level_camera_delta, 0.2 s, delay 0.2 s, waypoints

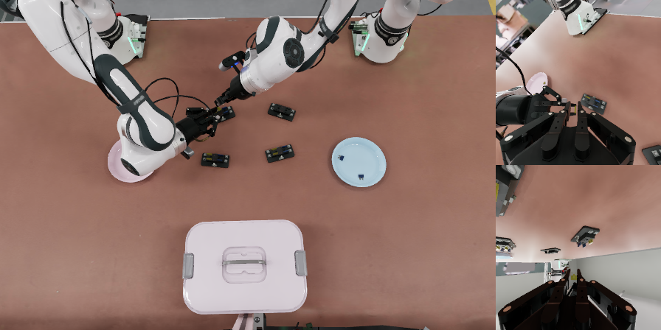R -130 925 534, 62 37 69, -73 -4 68, 16. L -113 887 553, -60 79 11, 62 37 70, 18. Camera 1034, -2 94 35, 100 2 0

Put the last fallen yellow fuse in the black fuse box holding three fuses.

R499500501499499500484 L499516495500500499499
